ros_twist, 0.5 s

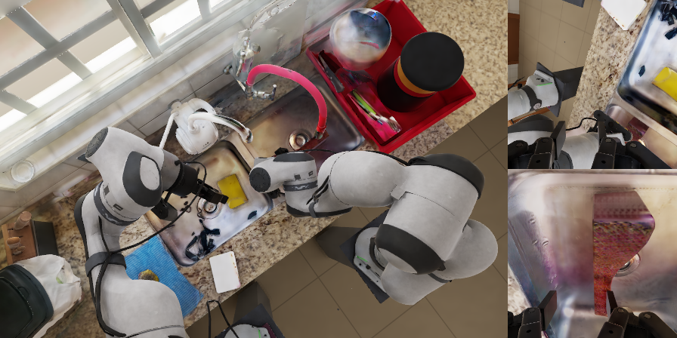R 401 -235 30, 1 -50 -87, 100 2 0, 58. L 428 53 330, -52 -34 -78, 74 28 -61, 40. Camera 318 16 1214, 13 -9 -99, -58 -82 0

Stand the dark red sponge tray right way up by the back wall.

right_twist: {linear: {x: 0.016, y: 0.004, z: -0.028}, angular: {x: -0.02, y: 0.02, z: 0.02}}
right_gripper: {position: 0.058}
left_twist: {linear: {x: 0.004, y: -0.011, z: -0.002}, angular: {x: -0.01, y: 0.04, z: 0.09}}
left_gripper: {position: 0.040}
